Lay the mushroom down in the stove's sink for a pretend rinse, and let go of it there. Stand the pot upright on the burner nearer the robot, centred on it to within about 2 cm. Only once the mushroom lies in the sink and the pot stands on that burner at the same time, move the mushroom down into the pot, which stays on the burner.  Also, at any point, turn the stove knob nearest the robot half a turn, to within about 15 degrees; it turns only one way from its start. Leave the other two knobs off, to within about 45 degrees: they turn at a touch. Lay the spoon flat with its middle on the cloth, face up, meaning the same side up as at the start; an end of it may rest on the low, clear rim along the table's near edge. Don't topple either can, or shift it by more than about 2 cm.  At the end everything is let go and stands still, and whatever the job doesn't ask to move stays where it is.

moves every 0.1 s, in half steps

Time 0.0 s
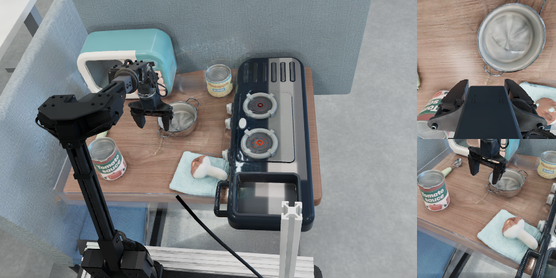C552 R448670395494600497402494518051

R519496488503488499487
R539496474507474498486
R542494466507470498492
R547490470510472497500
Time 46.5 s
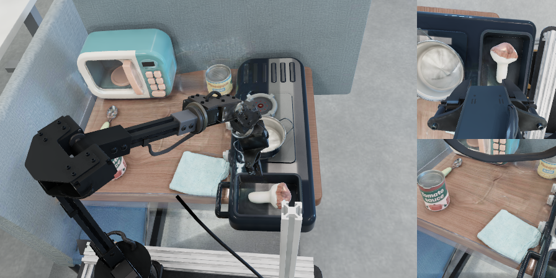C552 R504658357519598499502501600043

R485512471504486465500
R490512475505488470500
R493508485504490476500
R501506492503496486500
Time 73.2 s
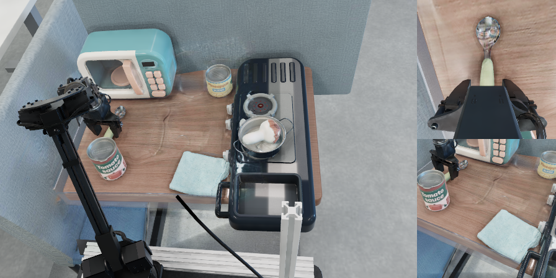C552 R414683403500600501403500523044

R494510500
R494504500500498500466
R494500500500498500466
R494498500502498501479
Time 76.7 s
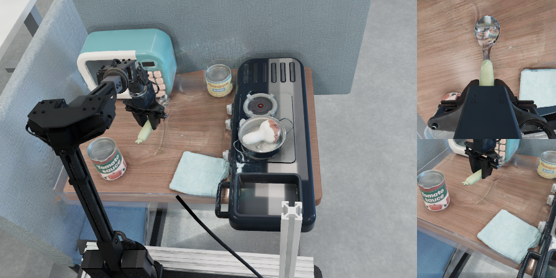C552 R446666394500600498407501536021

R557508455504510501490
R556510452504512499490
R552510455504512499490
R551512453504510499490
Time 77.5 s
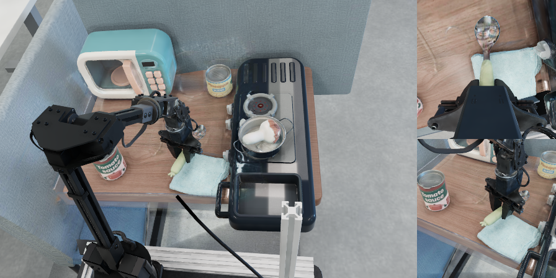C552 R465674375500600498411500545021

R533510474504508499490
R523512485504506499490
R515516495504506499490
R508518495
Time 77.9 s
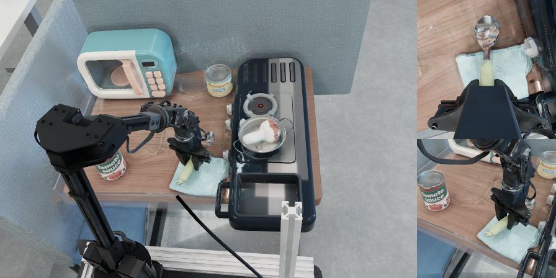C552 R470678371500600501412500548021

R505510498
R503510499
R504510501
R504512501
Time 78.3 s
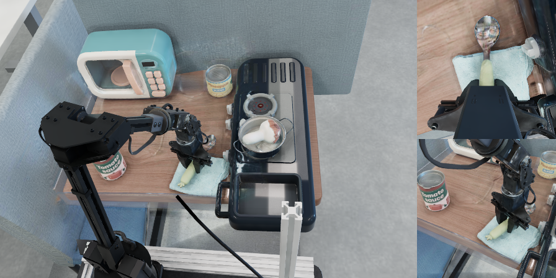C552 R470680371500600501412500548021

R502514501
R502514501
R502510501
R502504501
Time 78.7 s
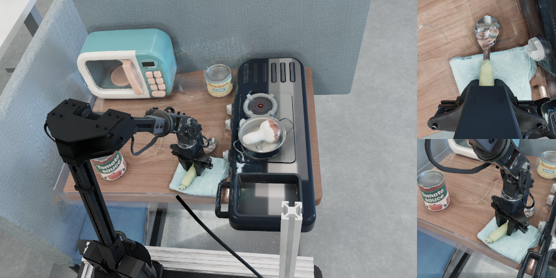C552 R470682371500600501412500548021

hold
R504498501
R504498501
hold
R502498501502500501520
R502498501502500501520
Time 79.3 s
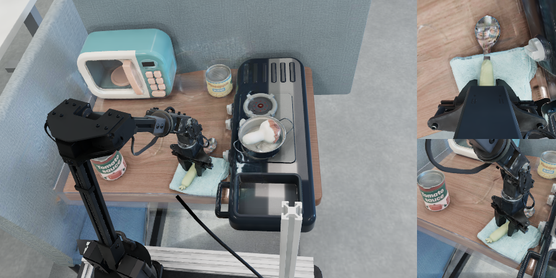C552 R470682371500600501412499548031

R502498501500502500515
hold
hold
hold
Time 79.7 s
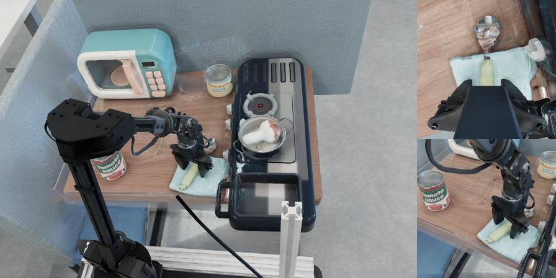C552 R470682371500600501412499548040

hold
R494462504501498498500
R485426507500494500500
R468410518503494499511
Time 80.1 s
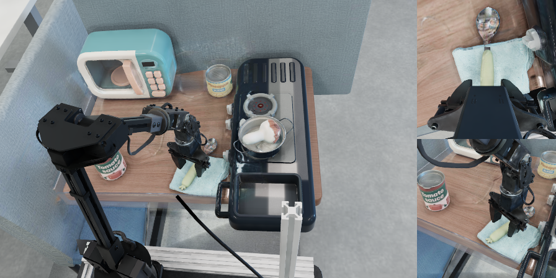C552 R468676370497600498413499549042

R456410529505496498511
R438416537505494498506
R431420539505494498500
R453450525503492497500
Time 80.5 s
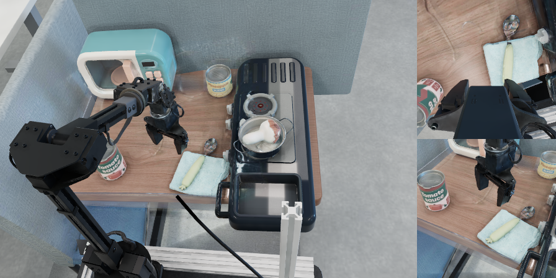C552 R460663375497600499413498550050

R477478511503492497500
R494494500
R497494501
R497494501
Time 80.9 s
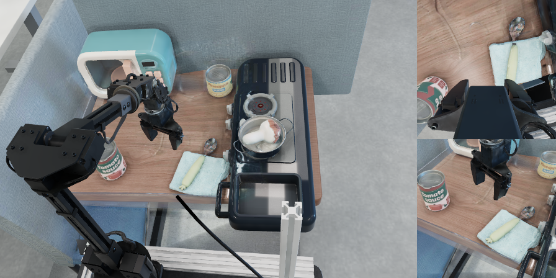C552 R457661376498600500412498548050

R496494501
R498494499
R497494501
R496494501
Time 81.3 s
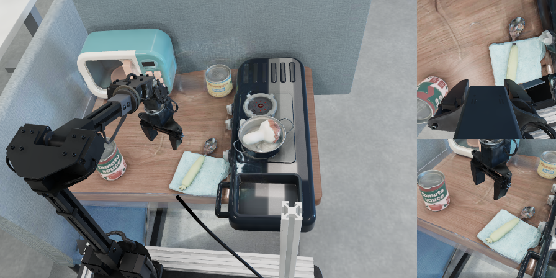C552 R457661376498600500412498548050

R496494499
R497494501
R496494501
R496496499
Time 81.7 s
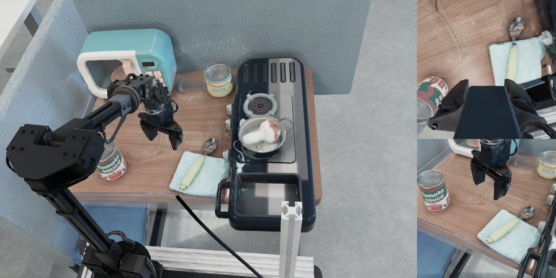C552 R457661376498600500412498548050

R497496501
R496496501
R497494501
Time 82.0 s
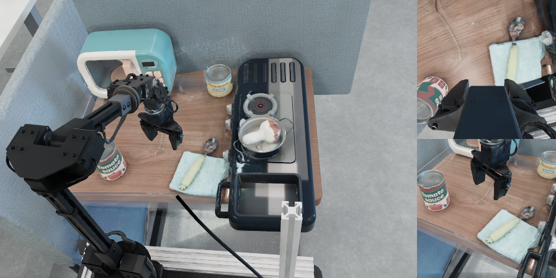C552 R457661376498600500412498548050

R496494501
R496494499
R497494501
R496494501
R498496499
R496494501
R496494501
done
